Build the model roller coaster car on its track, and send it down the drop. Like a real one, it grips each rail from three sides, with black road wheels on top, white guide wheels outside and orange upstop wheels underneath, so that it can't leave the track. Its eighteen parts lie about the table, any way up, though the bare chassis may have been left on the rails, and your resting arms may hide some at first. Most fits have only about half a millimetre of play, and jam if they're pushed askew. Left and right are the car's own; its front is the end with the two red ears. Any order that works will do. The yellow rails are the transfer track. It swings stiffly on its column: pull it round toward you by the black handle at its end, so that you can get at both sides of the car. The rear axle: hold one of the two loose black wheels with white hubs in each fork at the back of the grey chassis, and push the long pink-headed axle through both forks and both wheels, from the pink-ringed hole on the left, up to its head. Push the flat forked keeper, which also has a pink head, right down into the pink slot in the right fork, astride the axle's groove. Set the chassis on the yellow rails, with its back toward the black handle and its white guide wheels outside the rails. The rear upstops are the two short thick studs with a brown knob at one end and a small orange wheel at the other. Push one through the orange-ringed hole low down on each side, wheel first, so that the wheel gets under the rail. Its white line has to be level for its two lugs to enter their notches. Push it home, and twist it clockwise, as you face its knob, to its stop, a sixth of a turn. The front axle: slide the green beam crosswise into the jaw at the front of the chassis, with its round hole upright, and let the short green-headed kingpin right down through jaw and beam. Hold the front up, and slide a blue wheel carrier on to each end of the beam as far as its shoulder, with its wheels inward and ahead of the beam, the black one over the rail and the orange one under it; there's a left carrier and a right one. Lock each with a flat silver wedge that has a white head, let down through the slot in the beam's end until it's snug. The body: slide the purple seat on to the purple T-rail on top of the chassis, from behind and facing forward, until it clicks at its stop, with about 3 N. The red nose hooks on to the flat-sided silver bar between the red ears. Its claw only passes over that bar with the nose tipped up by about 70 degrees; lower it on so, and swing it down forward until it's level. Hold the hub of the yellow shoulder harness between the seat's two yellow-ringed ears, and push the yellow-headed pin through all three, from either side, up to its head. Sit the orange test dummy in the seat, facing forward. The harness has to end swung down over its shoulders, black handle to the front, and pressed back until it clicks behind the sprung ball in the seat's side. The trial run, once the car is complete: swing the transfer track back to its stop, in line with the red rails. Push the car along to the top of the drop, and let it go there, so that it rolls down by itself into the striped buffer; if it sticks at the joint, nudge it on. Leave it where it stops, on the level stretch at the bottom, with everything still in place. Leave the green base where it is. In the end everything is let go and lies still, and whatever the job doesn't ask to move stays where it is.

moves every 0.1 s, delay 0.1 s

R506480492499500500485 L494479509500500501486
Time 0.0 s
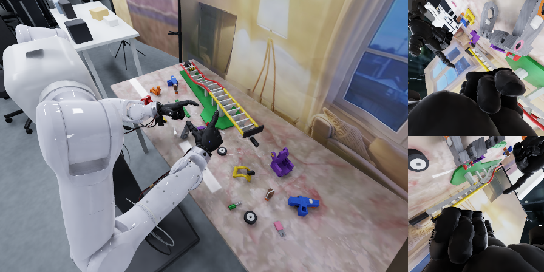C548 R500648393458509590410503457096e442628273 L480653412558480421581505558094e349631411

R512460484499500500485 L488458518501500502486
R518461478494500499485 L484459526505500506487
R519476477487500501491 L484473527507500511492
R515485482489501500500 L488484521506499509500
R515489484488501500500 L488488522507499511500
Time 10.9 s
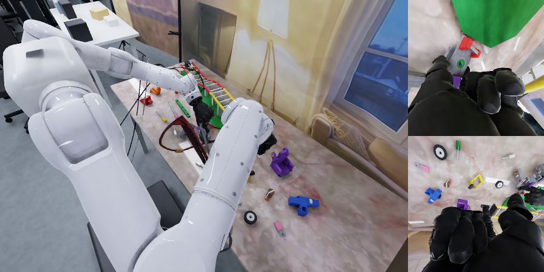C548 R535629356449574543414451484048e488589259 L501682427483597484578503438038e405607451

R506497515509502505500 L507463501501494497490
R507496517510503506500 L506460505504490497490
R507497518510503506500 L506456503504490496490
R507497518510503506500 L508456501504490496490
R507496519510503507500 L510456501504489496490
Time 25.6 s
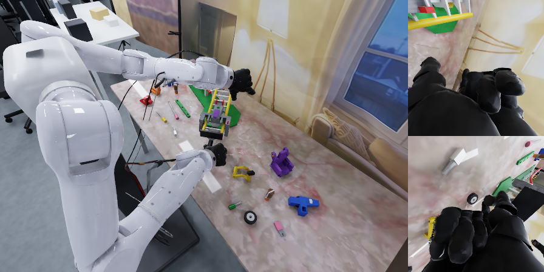C548 R506668382469529591418443491018e446626270 L540628426512597519591482537054e431601434

R463502512503504506500
R471502510502504505500
R477502508502503504500
R481502507502502504500
R483502507502502504500
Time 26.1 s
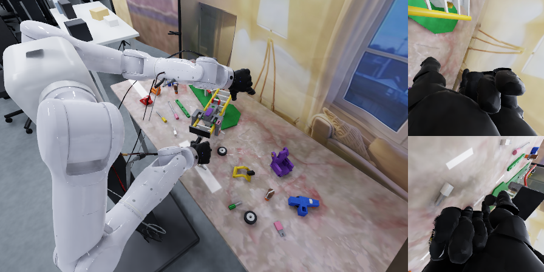C548 R492668387475523594421438494019e434627273 L540628426512597519591482537054e431601434

R486502506501502503500
R490502503
R492502503
R491502503501501502500
R490502504
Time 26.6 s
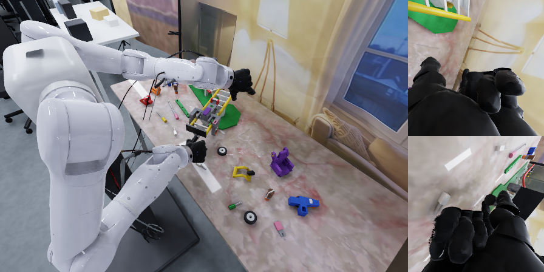C548 R488668389478521595422437495019e431627274 L540628426512597519591482537054e431601434

R490502504
R491502503501501502500
R493502502
R495502501
R497502500
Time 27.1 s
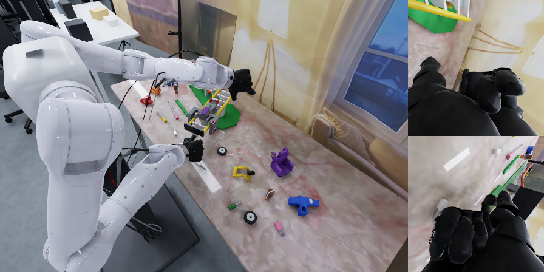C548 R486668390479520596423437496020e429627275 L540628426512597519591482537054e431601434

R497502500
R497502500
R497501500
R497501500
R497502500
R497502500
R497501500
R497501500
R497502500
R497502500
R497501500500500501513
R498501500500500501513
R499501499500500501506
R504498499
R504498499
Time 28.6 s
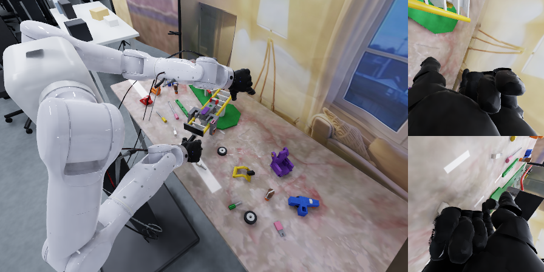C548 R484669390477519596424435495027e428627275 L540628426512597519591482537054e431601434

R503498500
R507494495500500499506
R511489490500500500506
R516484483500500500506
R518480480
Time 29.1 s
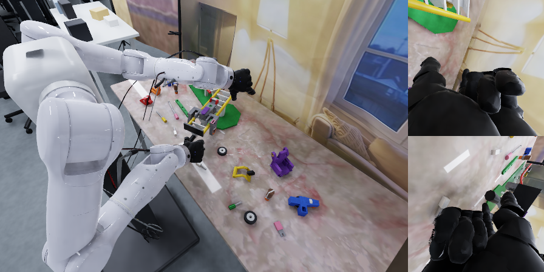C548 R487666388478519596424435495032e429626273 L540628426512597519591482537054e431601434

R512488487
R504496496
hold
hold
R511491498495496495512
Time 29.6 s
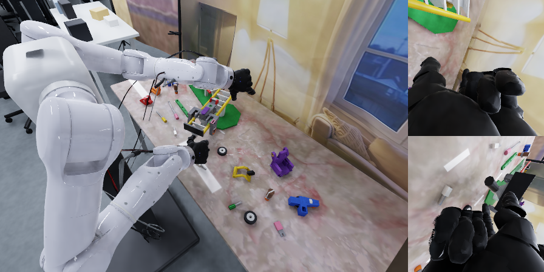C548 R491661383478519596424436495034e432624269 L540628426512597519591482537054e431601434

R523482496491491491512
R531475497491489487513
R530477497490490487509
R524482499490490488509
R520486500491489487506
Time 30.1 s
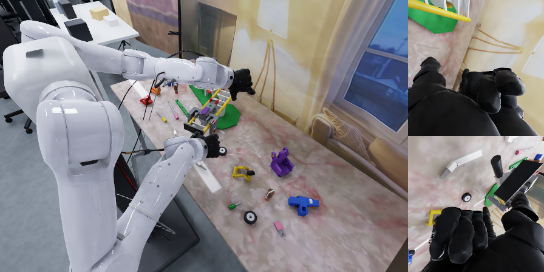C548 R501654381468538587416447492054e450623266 L540628426512597519591482537054e431601434

R513493500490489488507
R508497501490489488505
R506501502490489488500
R504503502490489489500
R504505501489489489500
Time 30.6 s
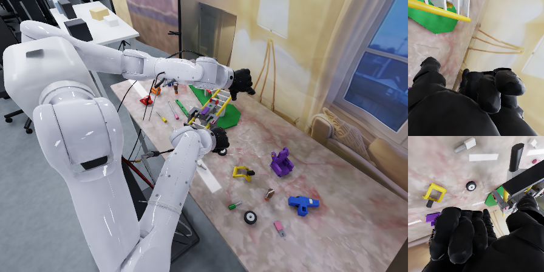C548 R507652381463560571408464483061e467617265 L540628426512597519591482537054e431601434

R504506501489489489500
R504510502490489489500e515496506
R504513502490489489500e512498507
R503517501490489490500
R503519501490489489500
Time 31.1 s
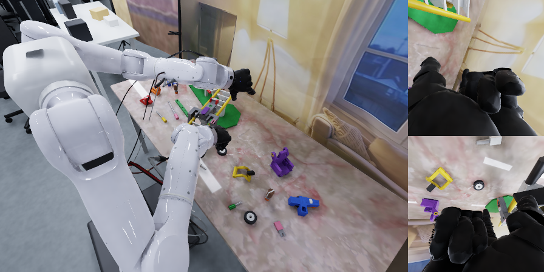C548 R509657382466579550407478471061e476614268 L540628426512597519591482537054e431601434

R503522501489490489500
R503524501489490490500
R503524502490489490500
R504525502490489489500
R506523504489489489500
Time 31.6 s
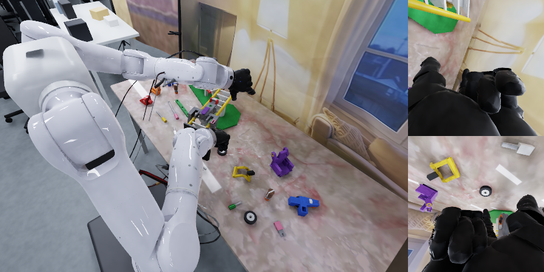C548 R512669382478594526411492454061e482614273 L540628426512597519591482537054e431601434

R509520507489490490500
R515513512490490490500
R517509513491491491500
R515505511494494494500
R512503509496495495500
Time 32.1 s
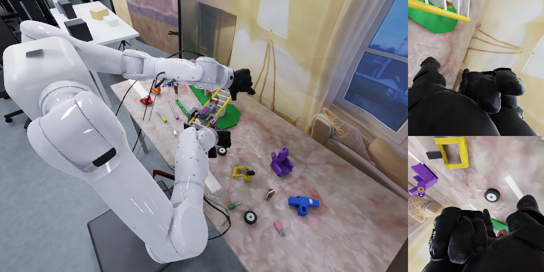C548 R518675386490599509418497442061e486616280 L540628426512597519591482537054e431601434

R510502508496496496500
R508501507497497497500
R507501506497497497500
R507501504497497497500
R506501505498498497500
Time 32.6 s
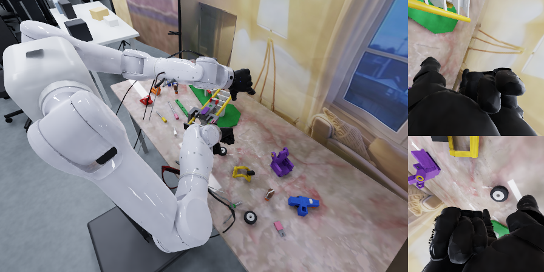C548 R522676389496600502422498437061e488617285 L540628426512597519591482537054e431601434

R506501505498498497500
R505502505498497498500
R504501502
hold
hold
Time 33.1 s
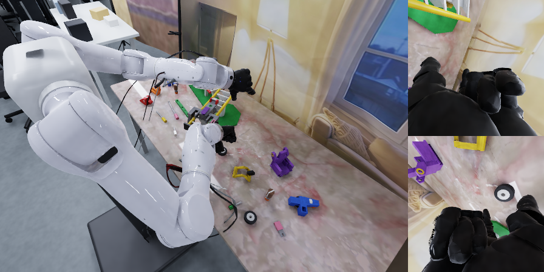C548 R525676391499600500424499435061e489617287 L540628426512597519591482537054e431601434

hold
R500512500
R499520500
R497523499
R498514499
R499511499
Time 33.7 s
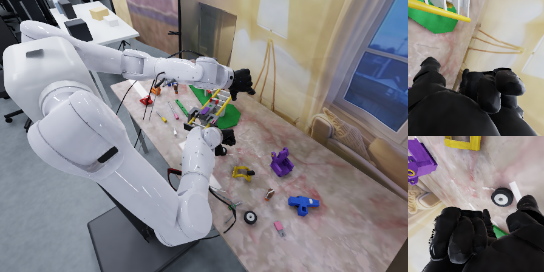C548 R525683391499600500424499435061e488619288 L540628426512597519591482537054e431601434

R499511500500501499500
R498512499
R498510500
R499507500
R499507500500500500494
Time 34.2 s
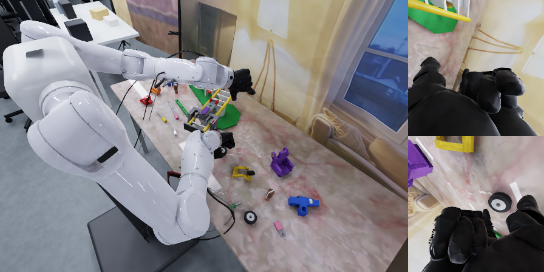C548 R525687391500600499424500435061e487620290 L540628426512597519591482537054e431601434

R499508500500500500494
R499509499
R499506499
R499503499500500500477
R499501500500500500477
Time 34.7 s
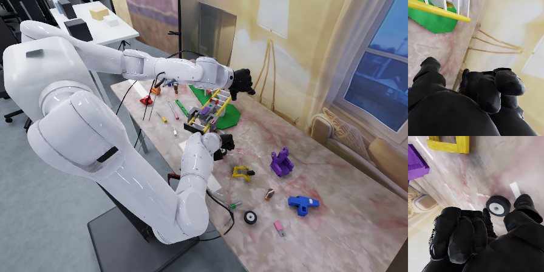C548 R525690391501600500424500435051e486621290 L540628426512597519591482537054e430601434

R499501500500500500493
R499501500500500500493
R499501500500500500493
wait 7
R498485499501500502490 L491490493497507499496
R497468499502500504490 L482480485494514497500
R500457500505501506490 L481476486494514496494
R499456501507501508490 L482479487495512496495
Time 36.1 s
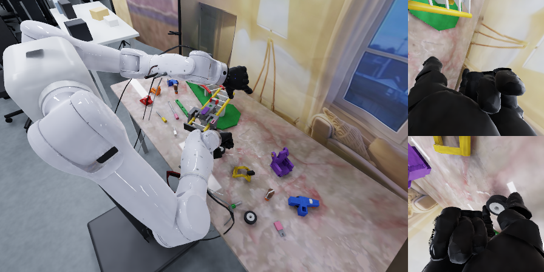C548 R522684390495600501424497435044e487619287 L536623422515598512595482527050e426602439

R499460500507501508490 L485482488495511497500
R498462499508501508490 L485483489495511497495
R498461498508501508490 L485482489495511497495
R499462498507501508490 L485483490496511497500
R498461498507501508490 L485483489496511497500
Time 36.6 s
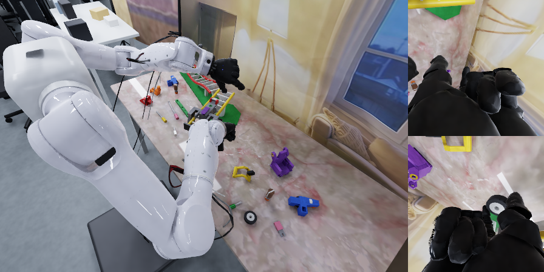C548 R519666390477597513424491436044e489613280 L528614416522598499597478508041e417603447

R497460498508501508490 L484483489495511497500
R498462498507501508490 L485483490496511497500
R498462498508501508490 L484486489496512497494
R496461498510500509490 L482488487494513496494
R498470498508500506490 L486492491496509497500
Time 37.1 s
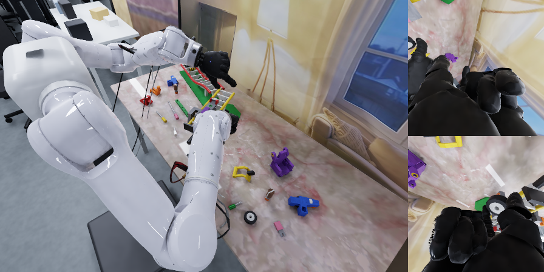C548 R515648389460588526425485435044e489608274 L520607409525596486596473488036e408603453

R497474497509500506490e494495488 L484496491496510498500
R492473497512499509490e490494484 L480498484494515497500
R493475496514499509490 L477502485493516496500
R493479495515499508490 L477506485493516496500
R491484494514499508490 L477510485494516497500
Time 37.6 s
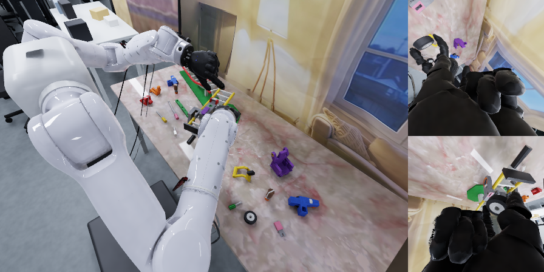C548 R511635388446573543429488431044e486604266 L510605401526592469588465468035e398604456

R490486494514499508490 L477511485494516497500
R495491496508499505490 L487507492496509499500
R496493497507499504490 L489507494497507499500e491507497
R495489498510499505490 L487506491496510498500e490507497
R495491497509499505490 L486508492495509499500
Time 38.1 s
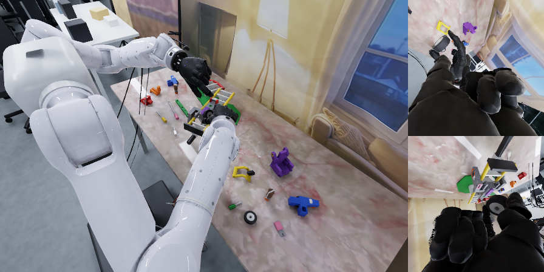C548 R507630387437555555431494428044e481602261 L501608394521587456576457452035e390607457

R498495498505500502490 L493505497497504499500
R501497499 L495505497498504499500
R501497500 L494504496498505499500
R502496500 L494505497498505500500
R501496500 L494505496499504500500
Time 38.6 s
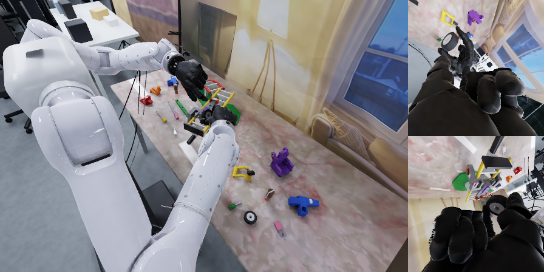C548 R506629386435549558432495427044e479602259 L497610391518584449570452446035e388608456

R501496501 L494505497499504500500
R500497501 L494505496498504500500
R501498500 L495505497498503499500
L496504497499503500500
L498503499
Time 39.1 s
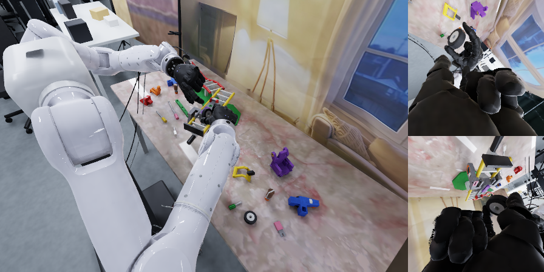C548 R506628386435550558432496427044e479602259 L494611389516583446565450443035e387609456

hold
hold
hold
L506510499
L510517499
L510519499499500500500
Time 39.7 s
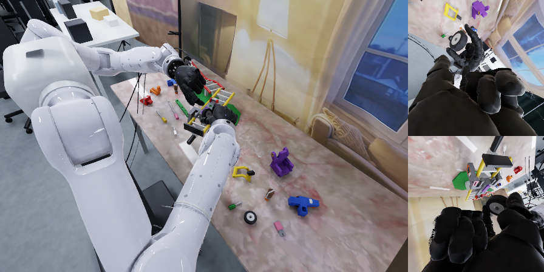C548 R506628386435550558432496427044e479602259 L495614389515583446564450442035e387609455

L506511499
L505509500499500500493
L506509500499500500493
L506510500
L505508499
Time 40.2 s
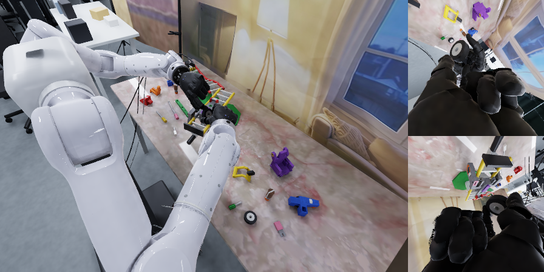C548 R506628386435550558432496427044e479602259 L499620389516582445564449443028e390611454

L503506499
L503506499
L504506499
L504507499
L503505500
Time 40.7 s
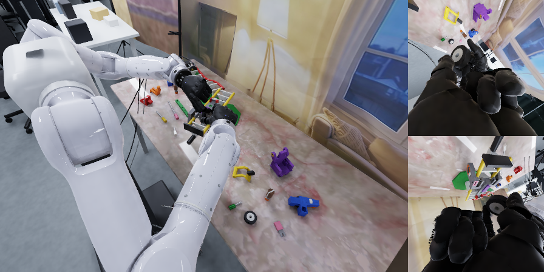C548 R506628386435550558432496427044e479602259 L500623388515582445564449443028e391612453

L501503500500500500478
L501501500500500500478
hold
hold
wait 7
R499500500500500500516
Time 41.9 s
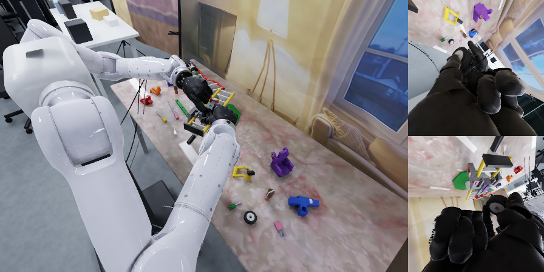C548 R506628386435550558432496427044e479602259 L501623388515582444564449443012e392612452

R499500500500500500516
R499500500500500500508
hold
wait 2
R509494493500500500506
R515489488500500500506
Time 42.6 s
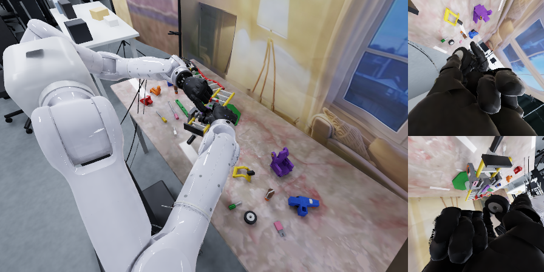C548 R506628386435549558432496427056e479601259 L501624389515582445564449443012e392612452

R514492490
R510495491
R509495491
R510494492
R508496493
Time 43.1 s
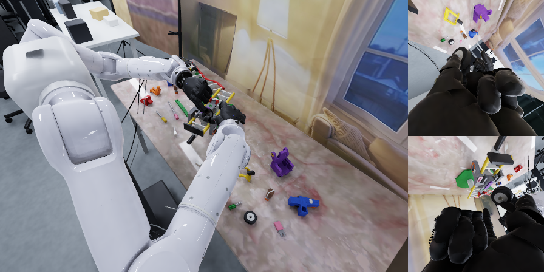C548 R512623381435549558432496427059e480596256 L501624388515582445564449443012e392612452

R506497494
R505497495
R505497495
R506497495
R505497495
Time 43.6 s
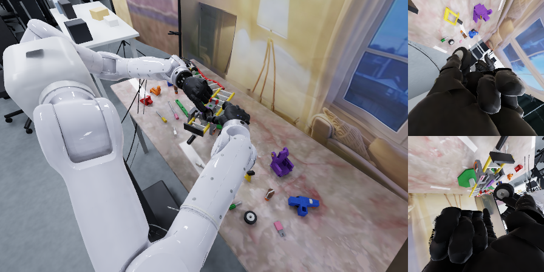C548 R515621378435549558432496427059e481594255 L501624388515582445564449443012e392612452

R503499497
hold
hold
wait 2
R496499486501502493494 L495506509507497501491
R492497473502505486494 L490512519513494503491
